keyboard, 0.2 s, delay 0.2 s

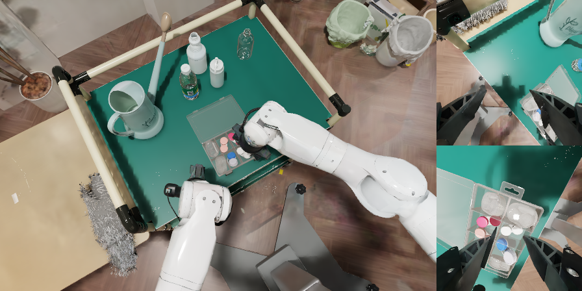R 85 887 252, -13 99 2, 73 11 -68, 60. L -85 803 101, -20 95 24, 15 -21 97, 85. Camera 940, -1 96 28, 100 1 0

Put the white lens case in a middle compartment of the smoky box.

R> d1 r14 x1
